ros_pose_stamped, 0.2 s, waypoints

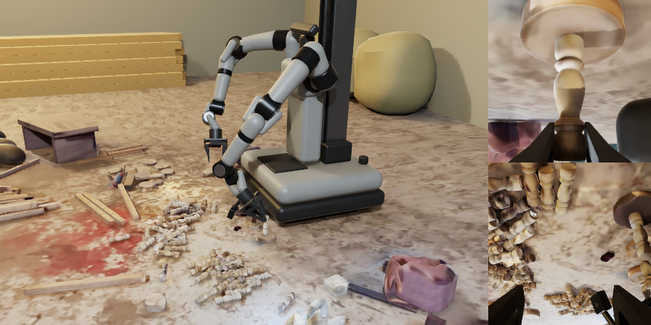R 334 -139 201, 14 44 -89, -96 29 0, 54. L 254 247 90, -56 37 -74, -56 -83 0, 18. Camera 833 1718 890, -30 -89 -34, -95 32 0
right_pose: {position: {x: 0.3344, y: -0.1385, z: 0.2010}, orientation: {x: -0.580, y: 0.779, z: 0.142, w: 0.193}}
right_gripper: {position: 0.0542}
left_pose: {position: {x: 0.2543, y: 0.2468, z: 0.0903}, orientation: {x: -0.892, y: 0.272, z: 0.345, w: 0.103}}
left_gripper: {position: 0.0183}

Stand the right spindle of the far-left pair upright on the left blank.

right_pose: {position: {x: 0.3376, y: -0.1365, z: 0.2031}, orientation: {x: -0.583, y: 0.776, z: 0.142, w: 0.194}}
right_gripper: {position: 0.0553}
left_pose: {position: {x: 0.2537, y: 0.2454, z: 0.0899}, orientation: {x: -0.894, y: 0.272, z: 0.340, w: 0.102}}
left_gripper: {position: 0.0039}
